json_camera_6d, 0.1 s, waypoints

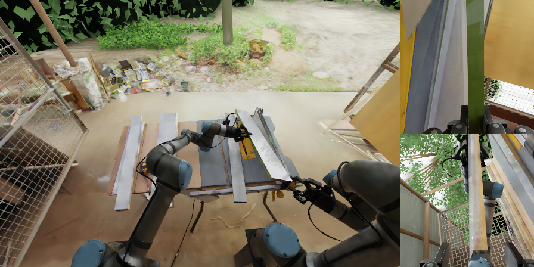R 457 242 835, -79 -50 36, -26 80 53, 63. L 324 11 1113, 97 16 19, 24 -80 -54, 17. Camera 970, -2 -66 -75
{"right": {"position": [0.457, 0.242, 0.835], "rotation": [0.549, -0.327, 0.769, -0.265, 0.804, 0.532], "gripper": 0.063}, "left": {"position": [0.324, 0.011, 1.113], "rotation": [-0.070, -0.573, 0.817, 0.237, -0.805, -0.544], "gripper": 0.017}}

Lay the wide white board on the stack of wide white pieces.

{"right": {"position": [0.481, 0.258, 0.825], "rotation": [0.549, -0.332, 0.767, -0.264, 0.802, 0.536], "gripper": 0.088}, "left": {"position": [0.318, 0.000, 1.099], "rotation": [-0.080, -0.633, 0.770, 0.275, -0.757, -0.593], "gripper": 0.000}}
